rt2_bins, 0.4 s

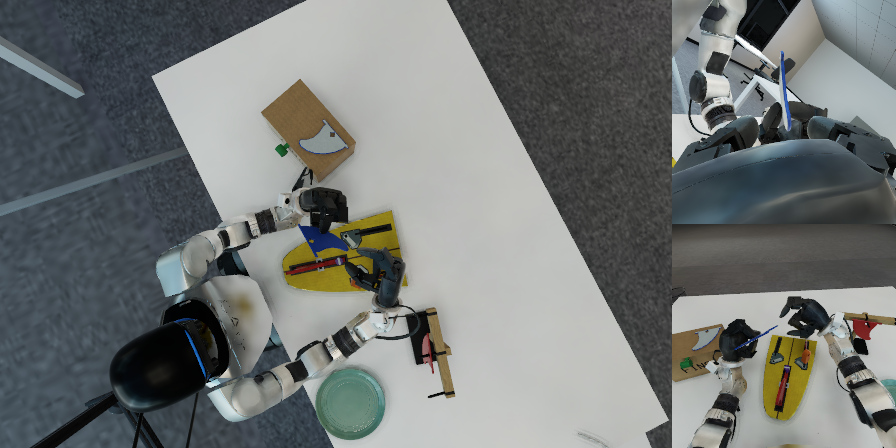R 321 17 218, -60 79 11, 65 41 64, 39, tips -24 58 122, -25 111 123, -53 48 55. L 281 91 210, -33 -82 47, 56 23 79, 3, tips 21 76 118, 25 97 115, 58 47 55. Camera 298 64 1049, 2 4 -100, 92 -40 0

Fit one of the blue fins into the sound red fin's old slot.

0 128 128 128 129 128 128 159 128 128 128 128 128 128 128 128 128 129 123 129 122 125 118 255 128 128 128 128 128 128 128 128 128
